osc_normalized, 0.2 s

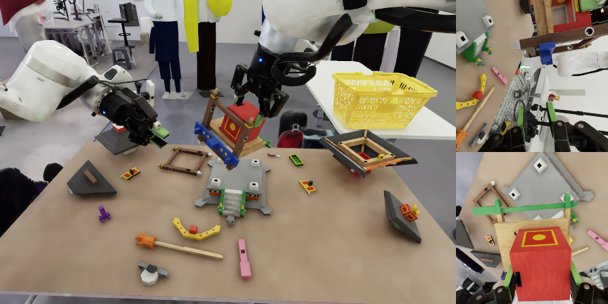R 452 -18 301, 8 30 -95, -68 -68 -27, 69. L 413 186 252, -40 -84 -36, -16 -33 93, 32. Camera -101 18 577, 82 1 -57, 3 -100 2

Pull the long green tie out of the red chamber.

[-0.003, 0.006, -0.004, -0.018, -0.072, 0.203, 0.35, 0.000, 0.000, 0.000, 0.000, 0.000, 0.000, 0.26]
